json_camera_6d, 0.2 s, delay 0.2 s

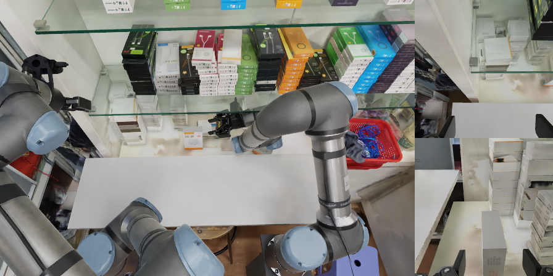R 12 -51 1152, -92 20 34, 1 -85 53, 65. L -403 -86 737, -3 7 100, 100 -3 3, 88. Camera 1127, -1 -54 -84
{"right": {"position": [0.012, -0.051, 1.152], "rotation": [-0.398, -0.489, -0.776, 0.009, -0.848, 0.530], "gripper": 0.065}, "left": {"position": [-0.403, -0.086, 0.737], "rotation": [-0.032, -0.997, 0.069, 0.999, -0.030, 0.031], "gripper": 0.088}}

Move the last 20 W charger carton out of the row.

{"right": {"position": [-0.010, -0.058, 1.156], "rotation": [-0.399, -0.491, -0.775, -0.026, -0.838, 0.545], "gripper": 0.065}, "left": {"position": [-0.403, -0.086, 0.737], "rotation": [-0.032, -0.997, 0.069, 0.999, -0.030, 0.031], "gripper": 0.088}}
